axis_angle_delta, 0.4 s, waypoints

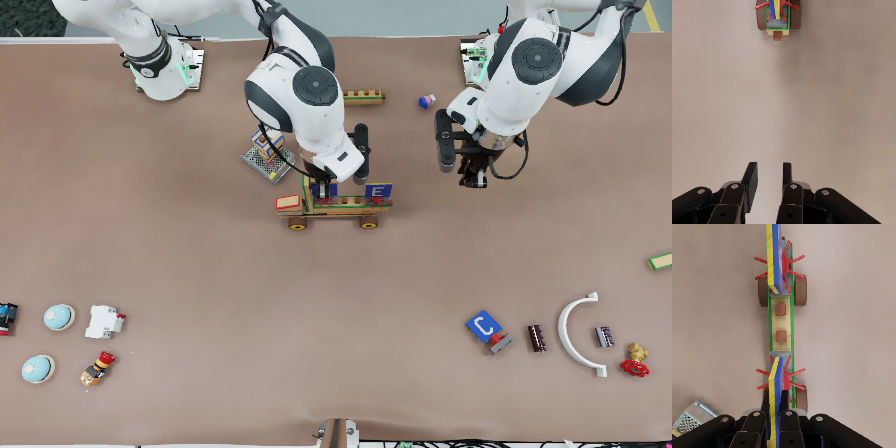R 452 -11 195, -1 -1 -100, 100 2 -1, 9. L 447 303 236, 0 -1 -100, -100 -2 0, 24. Camera 861 37 1038, -35 -2 -94, -1 100 -2

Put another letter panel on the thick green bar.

right position: 0.1 0.1 -0.4; rotation: -0.37 -0.66 0.66 0.1; gripper: 0.0
left position: 0.0 0.0 0.0; gripper: 2.4
